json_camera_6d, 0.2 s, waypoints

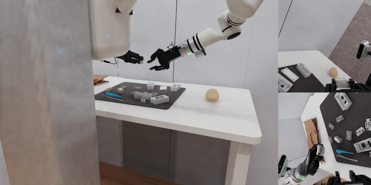R 53 -117 856, -80 35 48, 33 94 -13, 26. L 2 -151 936, 96 25 12, 18 -23 -96, 36. Camera 295, 0 -96 -28
{"right": {"position": [0.053, -0.117, 0.856], "rotation": [0.495, -0.049, 0.867, 0.327, 0.935, -0.134], "gripper": 0.026}, "left": {"position": [0.002, -0.151, 0.936], "rotation": [0.213, -0.940, 0.266, 0.183, -0.229, -0.956], "gripper": 0.036}}

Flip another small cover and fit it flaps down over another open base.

{"right": {"position": [0.039, -0.078, 0.859], "rotation": [0.489, -0.141, 0.861, 0.469, 0.874, -0.124], "gripper": 0.026}, "left": {"position": [-0.005, -0.122, 0.979], "rotation": [0.283, -0.904, 0.321, 0.323, -0.226, -0.919], "gripper": 0.029}}
